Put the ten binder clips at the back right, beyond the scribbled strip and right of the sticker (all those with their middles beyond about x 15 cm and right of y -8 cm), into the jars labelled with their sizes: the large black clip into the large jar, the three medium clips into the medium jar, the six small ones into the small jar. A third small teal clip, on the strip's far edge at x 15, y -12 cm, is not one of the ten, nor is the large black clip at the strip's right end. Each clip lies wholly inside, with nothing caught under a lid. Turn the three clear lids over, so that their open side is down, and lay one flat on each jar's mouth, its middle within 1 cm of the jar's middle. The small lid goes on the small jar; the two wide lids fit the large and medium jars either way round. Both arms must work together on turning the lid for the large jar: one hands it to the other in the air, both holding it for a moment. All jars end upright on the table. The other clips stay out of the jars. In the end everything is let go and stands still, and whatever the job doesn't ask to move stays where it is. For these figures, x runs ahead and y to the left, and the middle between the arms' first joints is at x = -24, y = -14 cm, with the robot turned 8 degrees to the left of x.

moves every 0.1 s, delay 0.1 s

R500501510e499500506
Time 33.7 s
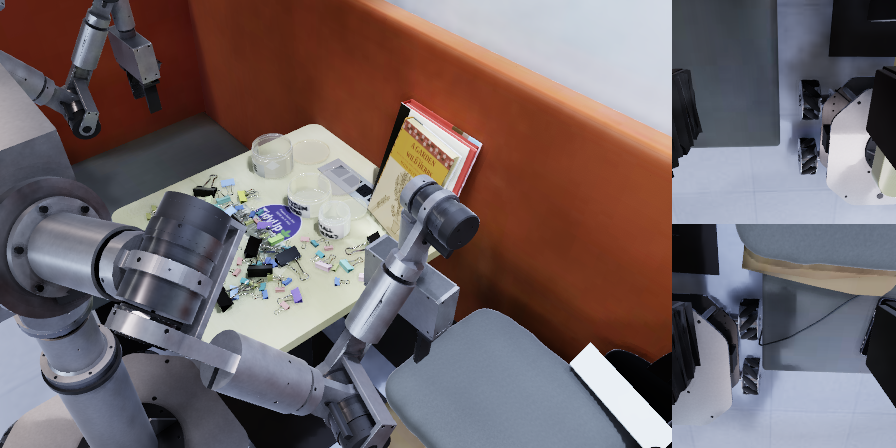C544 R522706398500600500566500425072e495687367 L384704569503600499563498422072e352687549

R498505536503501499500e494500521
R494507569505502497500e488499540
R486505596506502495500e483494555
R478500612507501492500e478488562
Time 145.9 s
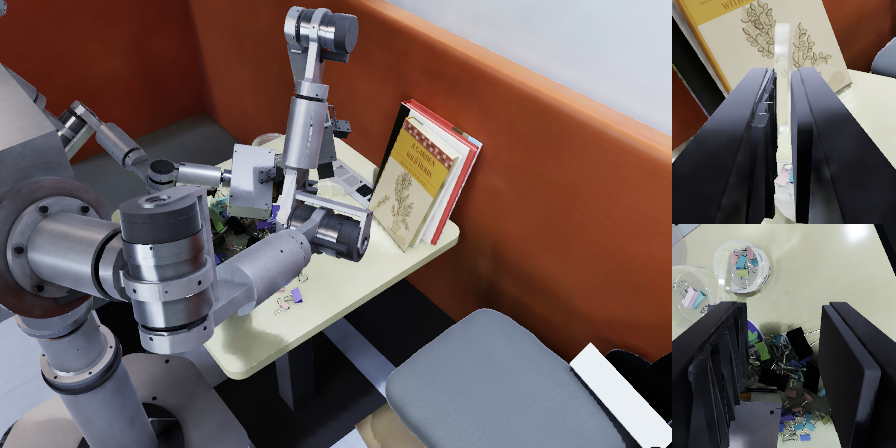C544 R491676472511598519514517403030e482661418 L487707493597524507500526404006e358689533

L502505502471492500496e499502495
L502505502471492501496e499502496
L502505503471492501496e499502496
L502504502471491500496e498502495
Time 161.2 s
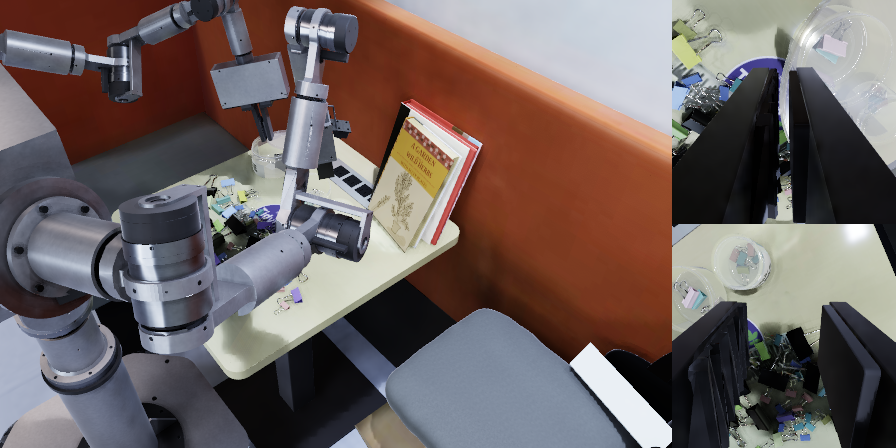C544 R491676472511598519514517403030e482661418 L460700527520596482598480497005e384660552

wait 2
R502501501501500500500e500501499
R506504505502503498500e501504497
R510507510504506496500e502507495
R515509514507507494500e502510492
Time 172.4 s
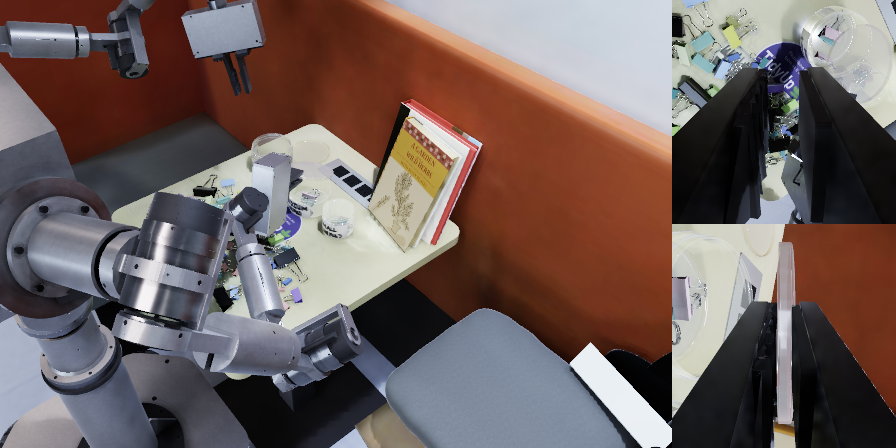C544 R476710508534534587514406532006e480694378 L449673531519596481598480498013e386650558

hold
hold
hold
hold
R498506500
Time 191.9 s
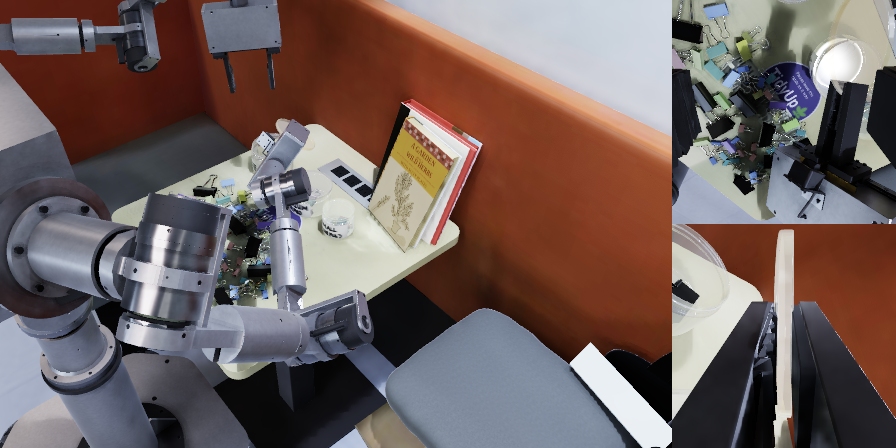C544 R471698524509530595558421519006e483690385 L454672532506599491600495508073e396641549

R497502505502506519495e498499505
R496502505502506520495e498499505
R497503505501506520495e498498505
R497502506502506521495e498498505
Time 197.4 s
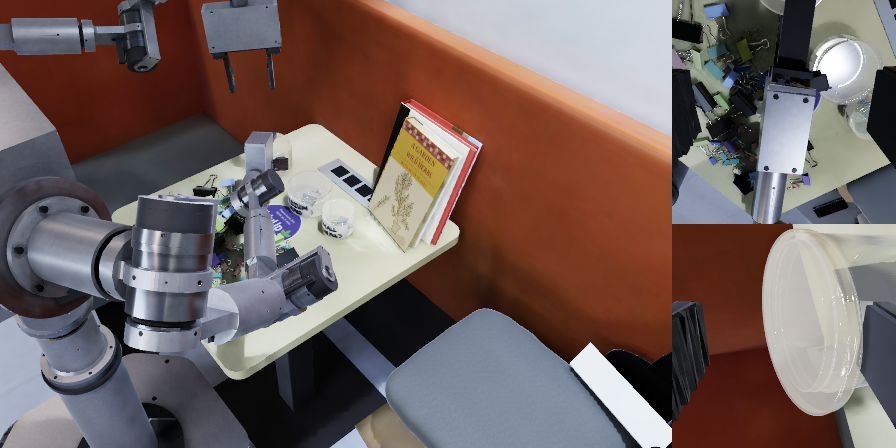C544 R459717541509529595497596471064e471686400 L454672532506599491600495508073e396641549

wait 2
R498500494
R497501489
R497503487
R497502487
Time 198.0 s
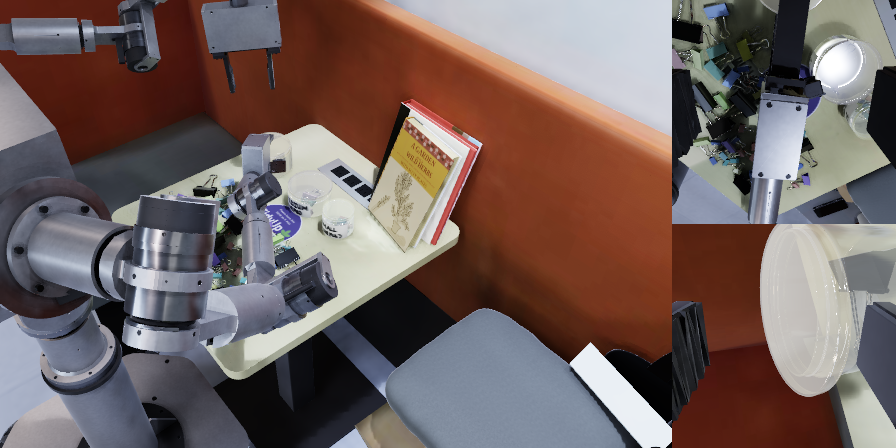C544 R457717539509529595497596471064e471687398 L454672532506599491600495508073e396641549

R498493493
R500485499
R501490506
R501496512
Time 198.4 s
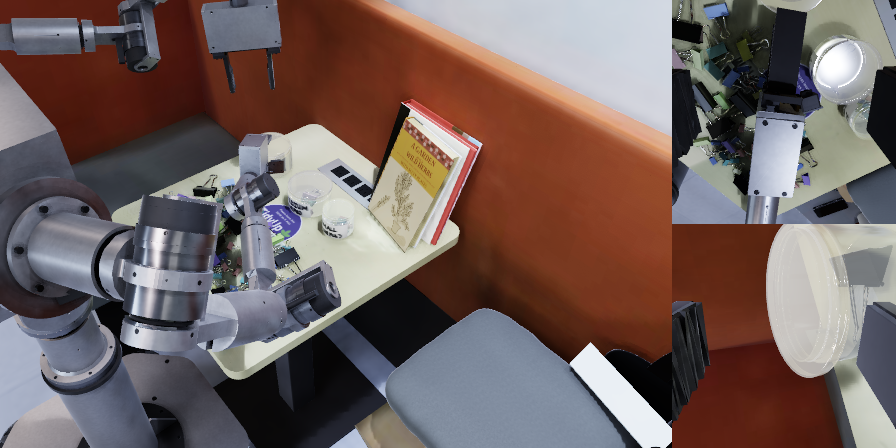C544 R457714536509529595497596471064e472688396 L454672532506599491600495508073e396641549

R501498513e503490515
R501499513e502490514
R501498514
R501499513
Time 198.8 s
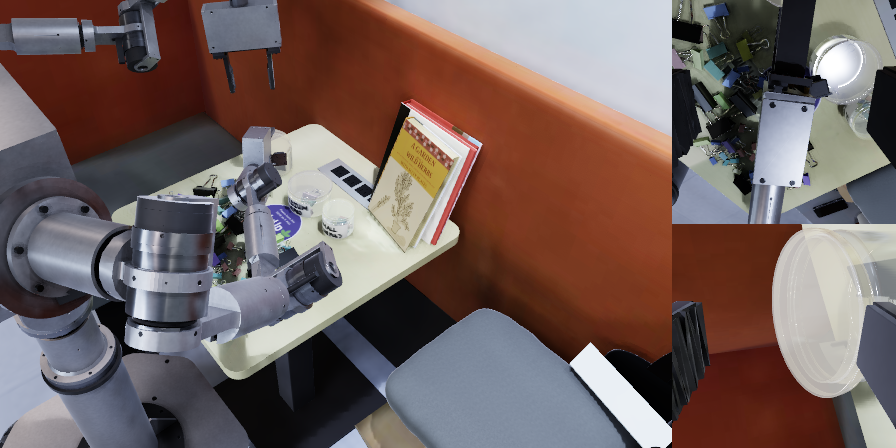C544 R458713541509530595498596471064e473685401 L454672532506599491600495508073e396641549

R500499501
R499499490
R500501492
R499480486500501500508
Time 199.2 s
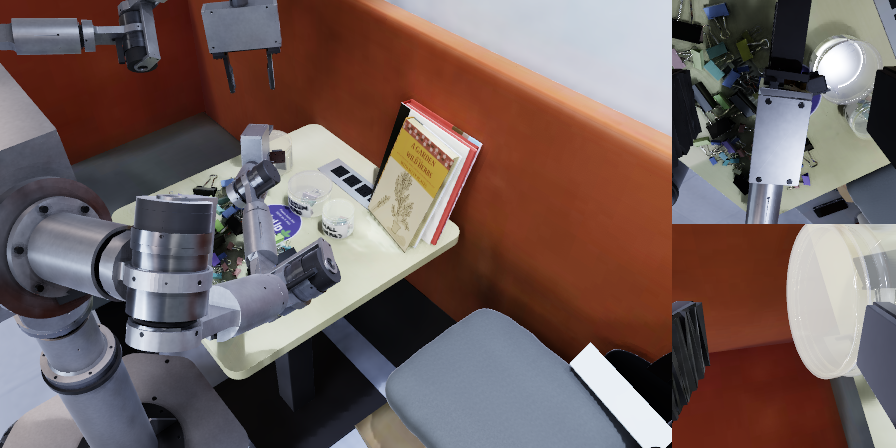C544 R457713541509529595497596471064e473685401 L454672532506599491600495508073e396641549

R498458476500500500508
R499475484
R499491497
hold
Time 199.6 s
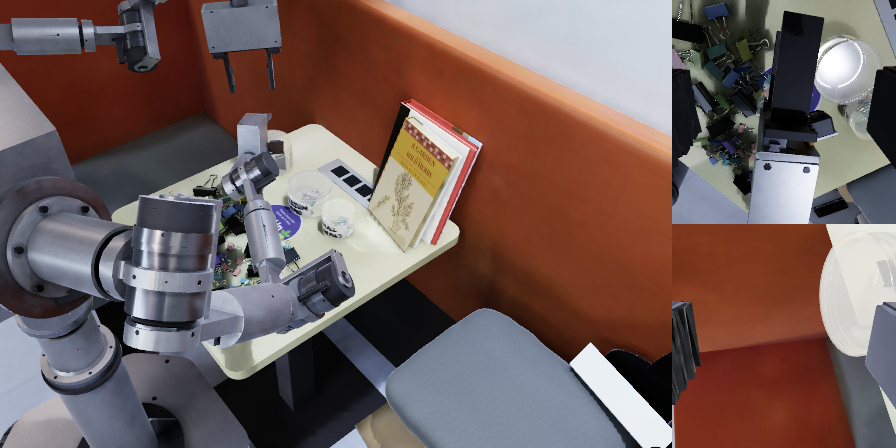C544 R458702535509529595497596471072e478686397 L454672532506599491600495508073e396641549

hold
hold
hold
hold
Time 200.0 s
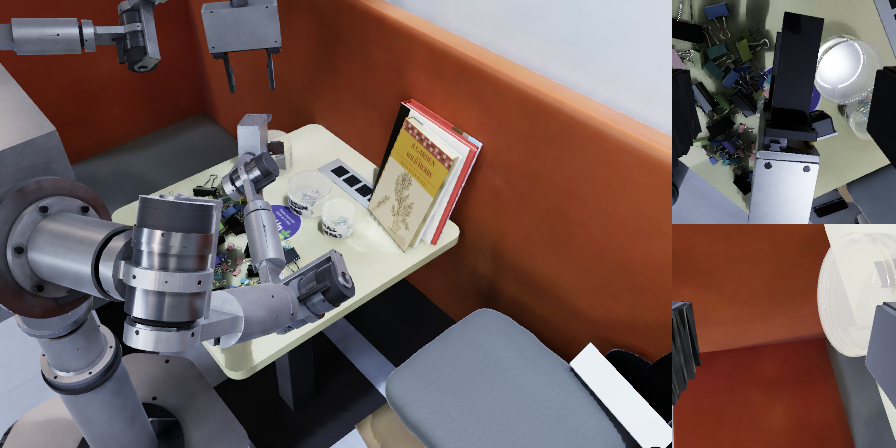C544 R458702535509529595497596471072e478686397 L454672532506599491600495508073e396641549

hold
hold
hold
hold
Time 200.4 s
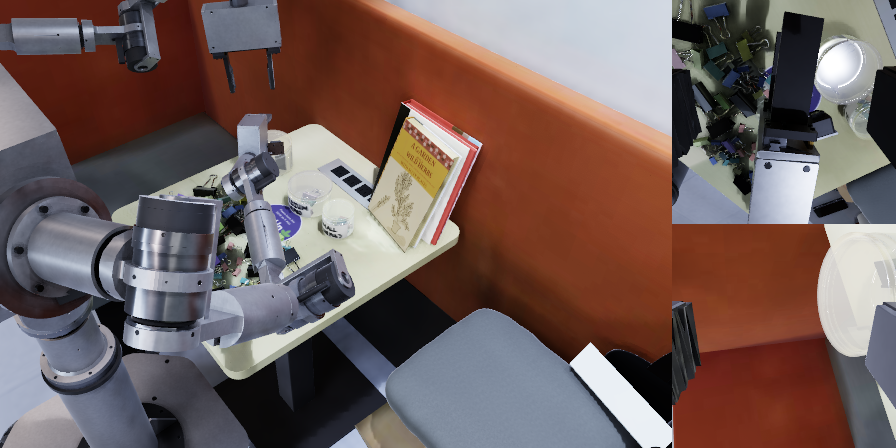C544 R458702535509529595497596471072e478686397 L454672532506599491600495508073e396641549

hold
hold
hold
hold
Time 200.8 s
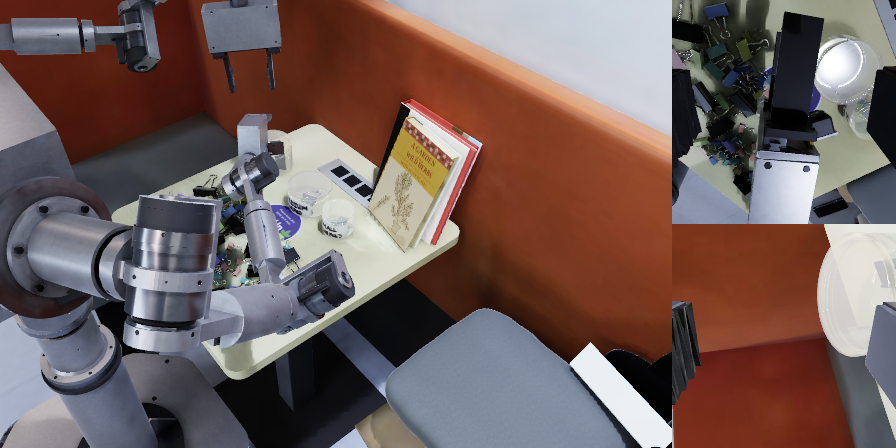C544 R458702535509529595497596471072e478686397 L454672532506599491600495508073e396641549

done
